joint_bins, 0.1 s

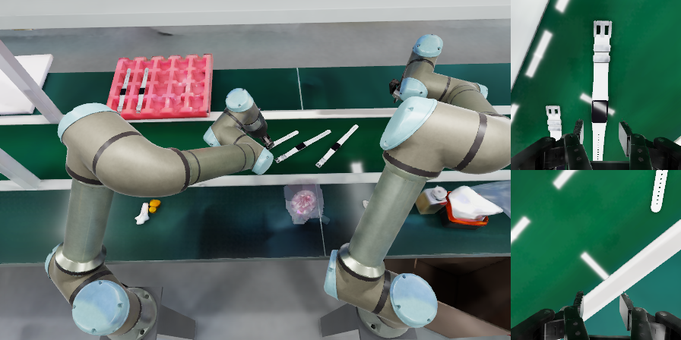R joints 66 -57 84 -130 -96 20, 719 -580 123, 17 -17 -97, 70 72 0, 45. L joints 47 -54 95 -151 -96 14, 602 -52 52, 18 -30 -94, 85 53 0, 45. Camera -99 -4 1026, 51 0 -86, -2 -100 -1

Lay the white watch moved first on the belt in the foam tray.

128 128 128 128 128 128 130 128 130 128 127 128 128 132
